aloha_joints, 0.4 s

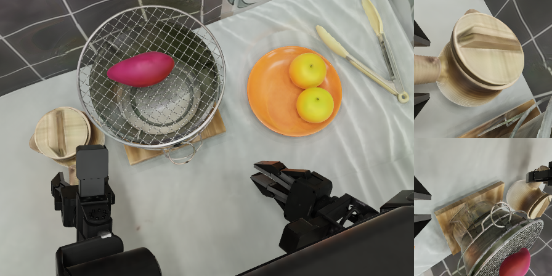R joints 24 -59 55 -142 17 34 -22, 194 -75 106, 71 48 -51, 70 -44 57, 18. L joints 28 9 -15 -141 -35 74 -10, 304 253 72, 61 20 -77, -20 -90 -40, 57. Camera 165 44 841, 17 -6 -98, -34 -94 0
[0.495, 0.165, -0.269, -2.469, -0.618, 1.293, -0.179, 0.53, 0.420, -1.023, 0.951, -2.485, 0.305, 0.601, -0.382, 0.17]

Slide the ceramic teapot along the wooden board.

[0.495, 0.165, -0.269, -2.469, -0.618, 1.293, -0.179, 0.52, 0.401, -0.967, 1.069, -2.386, 0.692, 0.954, -0.265, 0.16]
